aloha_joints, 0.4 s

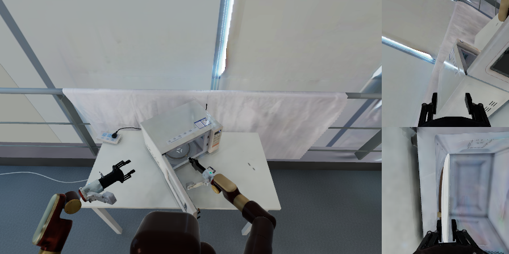R joints 54 27 -84 -52 -28 -11 -23, 655 -52 70, 74 66 -14, 10 10 99, 17. L joints 23 55 -30 -119 -10 -25 -36, 431 241 351, 67 -74 -7, -36 -24 -90, 52. Camera -52 -39 1168, 68 -1 -74, 0 -100 2
[0.393, 0.966, -0.527, -2.077, -0.169, -0.437, -0.636, 0.73, 0.935, 0.468, -1.472, -0.907, -0.489, -0.190, -0.406, 0.24]

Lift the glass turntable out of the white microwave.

[0.393, 0.966, -0.527, -2.077, -0.169, -0.437, -0.636, 0.73, 0.923, 0.447, -1.473, -0.869, -0.494, -0.197, -0.432, 0.39]
